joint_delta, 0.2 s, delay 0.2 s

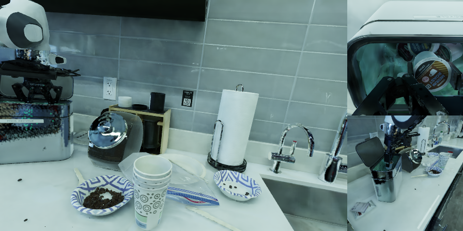R joints 31 20 9 -102 0 134 -16, 538 441 179, 12 17 -98, -81 59 0, 50. Camera 267 -289 341, 84 50 -20, 53 -84 11

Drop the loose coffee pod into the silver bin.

R502501498502498499502490
